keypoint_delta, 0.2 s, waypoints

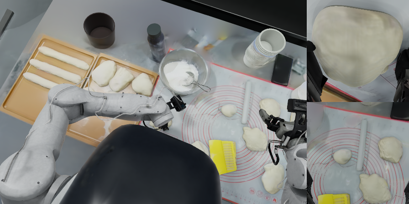R 426 733 151, 8 59 80, 99 2 -12, 120. L 32 1016 169, 7 100 3, 49 -1 -87, 90. Camera 1024, 0 97 24, 100 0 0

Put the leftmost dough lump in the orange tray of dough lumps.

L499500501490501519508499487
